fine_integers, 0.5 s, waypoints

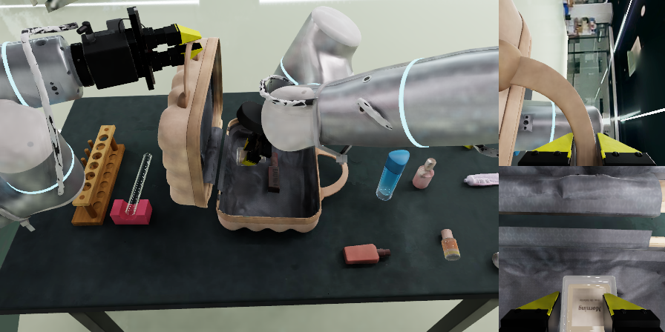R 681 39 57, 2 50 -87, 100 -4 0, 31. L 649 123 376, 35 -94 -2, -2 -3 100, 14. Camera 99 20 699, 65 2 -76, 0 -100 -3
68115,3908,5727,-19683,-18939,-5306,3081,64943,12261,37631,15802,2658,2984,1387

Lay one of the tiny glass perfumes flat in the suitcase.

68108,4017,3476,-19665,-18964,-5289,0,64930,12248,37623,15793,2652,2986,0
